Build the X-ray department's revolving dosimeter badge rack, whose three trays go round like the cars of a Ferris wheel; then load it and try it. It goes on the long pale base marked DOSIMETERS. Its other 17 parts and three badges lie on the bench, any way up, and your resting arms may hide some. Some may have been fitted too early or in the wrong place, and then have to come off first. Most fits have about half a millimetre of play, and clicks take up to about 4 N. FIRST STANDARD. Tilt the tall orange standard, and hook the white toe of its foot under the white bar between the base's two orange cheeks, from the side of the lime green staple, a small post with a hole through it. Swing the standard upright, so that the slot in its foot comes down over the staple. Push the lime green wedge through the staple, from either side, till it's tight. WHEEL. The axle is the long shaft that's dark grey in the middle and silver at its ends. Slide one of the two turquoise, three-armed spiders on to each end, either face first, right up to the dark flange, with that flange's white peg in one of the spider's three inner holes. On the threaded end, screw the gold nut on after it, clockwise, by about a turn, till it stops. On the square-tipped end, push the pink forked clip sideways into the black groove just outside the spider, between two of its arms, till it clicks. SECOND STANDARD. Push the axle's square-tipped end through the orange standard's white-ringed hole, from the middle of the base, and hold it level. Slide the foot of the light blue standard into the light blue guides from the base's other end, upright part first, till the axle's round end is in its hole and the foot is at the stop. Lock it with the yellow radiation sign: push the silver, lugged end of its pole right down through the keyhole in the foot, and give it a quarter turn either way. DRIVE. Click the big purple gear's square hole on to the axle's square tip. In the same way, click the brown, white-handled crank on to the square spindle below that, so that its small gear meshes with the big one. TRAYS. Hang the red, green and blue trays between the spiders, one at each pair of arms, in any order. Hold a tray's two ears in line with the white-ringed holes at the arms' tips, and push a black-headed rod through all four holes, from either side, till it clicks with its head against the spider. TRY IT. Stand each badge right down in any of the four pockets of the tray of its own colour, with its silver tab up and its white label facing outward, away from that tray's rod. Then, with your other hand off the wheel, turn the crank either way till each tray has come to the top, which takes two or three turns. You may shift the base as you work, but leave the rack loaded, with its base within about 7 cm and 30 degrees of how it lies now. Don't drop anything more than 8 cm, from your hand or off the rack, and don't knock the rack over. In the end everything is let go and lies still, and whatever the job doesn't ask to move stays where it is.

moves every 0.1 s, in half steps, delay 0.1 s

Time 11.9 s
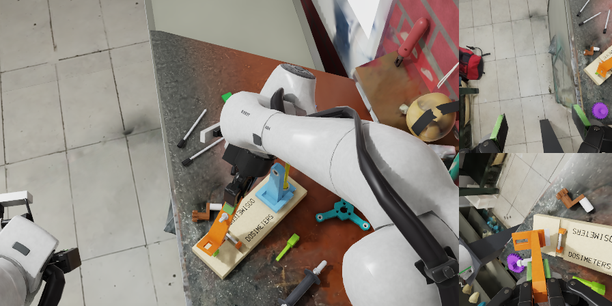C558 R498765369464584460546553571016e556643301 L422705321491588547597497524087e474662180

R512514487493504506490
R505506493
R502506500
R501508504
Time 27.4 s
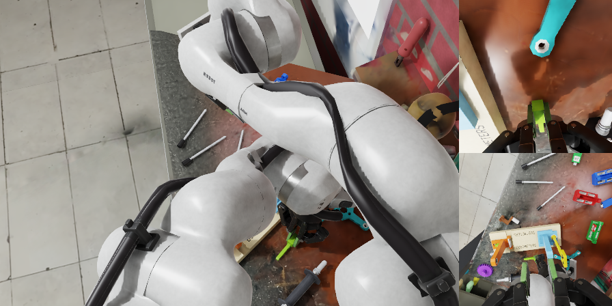C558 R500718406500600499570500571030e553643298 L535801369483597480575500434015e478673303

hold
L500478498
L499454496
L493438475500498500490
L485438452500496500490
L487468458
L487472460500494498490
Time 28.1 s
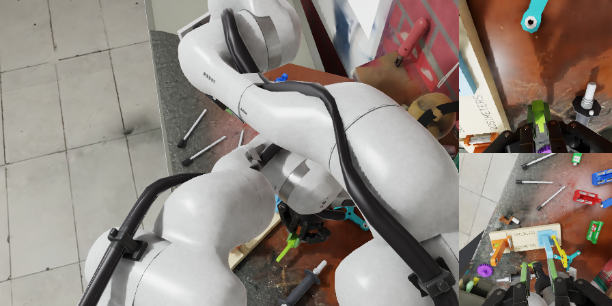C558 R500718406500600499570500571030e553643298 L534790362483597481576500435015e476665298

L485470452498492500490
L480458435500492500490
L488468455
L487472458500496498490
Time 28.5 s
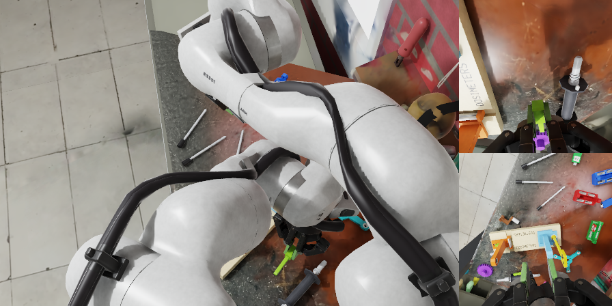C558 R500718406500600499570500571030e553643298 L531784353484597480579500439015e473657291

L484472452500494498490
L478458435500492500490
L486466454502494502490
L474476467500482500490
